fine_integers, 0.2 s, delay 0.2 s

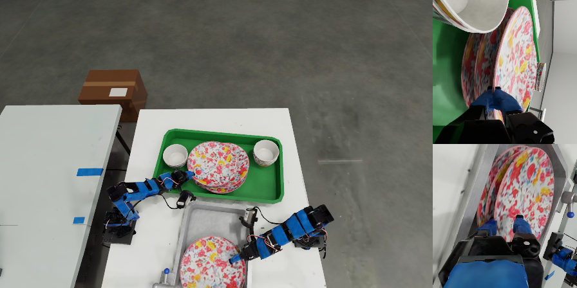R -106 -89 68, -28 63 -73, -29 67 69, 29. L 187 90 85, 56 -70 -44, 29 -34 90, 2. Camera -199 -33 934, 53 4 -85, 5 -100 -1
-10637,-8938,6828,5747,-27215,-10792,2935,18749,9027,8467,19326,6993,4161,179

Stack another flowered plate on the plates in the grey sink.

-9957,-10556,6631,5912,-27952,-9336,2957,18598,9146,12663,19510,7020,4134,0
